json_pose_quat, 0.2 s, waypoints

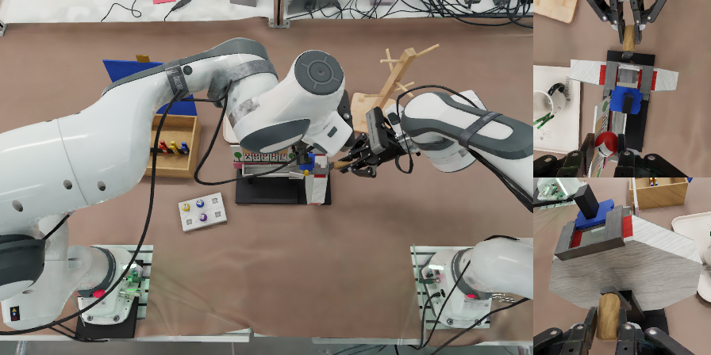R 282 -181 205, -12 67 -73, 98 -1 -17, 23. L 280 -33 340, 15 1 -99, -98 -11 -15, 25. Camera -43 27 1046, 32 1 -95, 0 -100 -1
{"right": {"position": [0.282, -0.181, 0.205], "rotation": [0.309, -0.683, -0.631, -0.197], "gripper": 0.023}, "left": {"position": [0.280, -0.033, 0.340], "rotation": [0.053, -0.743, 0.665, -0.054], "gripper": 0.025}}

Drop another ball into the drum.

{"right": {"position": [0.279, -0.181, 0.208], "rotation": [0.309, -0.684, -0.630, -0.197], "gripper": 0.000}, "left": {"position": [0.272, -0.077, 0.331], "rotation": [0.060, -0.716, 0.693, -0.053], "gripper": 0.000}}
